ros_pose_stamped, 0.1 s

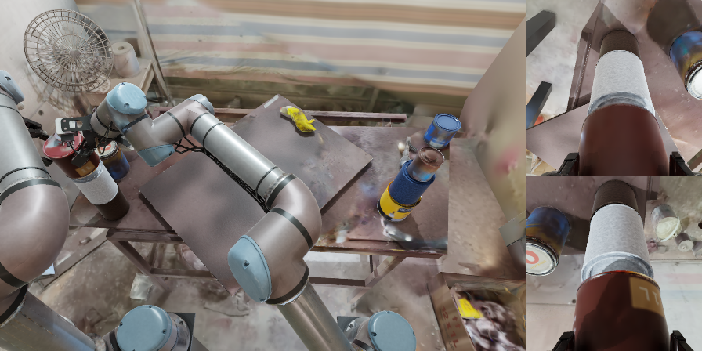R 439 548 352, 6 70 -71, -100 10 1, 83. L 433 628 353, 15 -59 -79, 97 26 -1, 80. Camera -122 34 1061, 57 -1 -82, 2 -100 3
right_pose: {position: {x: 0.4393, y: 0.5481, z: 0.3524}, orientation: {x: -0.620, y: 0.688, z: 0.259, w: 0.276}}
right_gripper: {position: 0.0829}
left_pose: {position: {x: 0.4325, y: 0.6277, z: 0.3530}, orientation: {x: 0.575, y: 0.752, z: -0.201, w: 0.250}}
left_gripper: {position: 0.0800}

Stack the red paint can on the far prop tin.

right_pose: {position: {x: 0.4394, y: 0.5490, z: 0.3425}, orientation: {x: -0.619, y: 0.686, z: 0.261, w: 0.278}}
right_gripper: {position: 0.0730}
left_pose: {position: {x: 0.4335, y: 0.6267, z: 0.3441}, orientation: {x: 0.575, y: 0.752, z: -0.202, w: 0.252}}
left_gripper: {position: 0.0699}
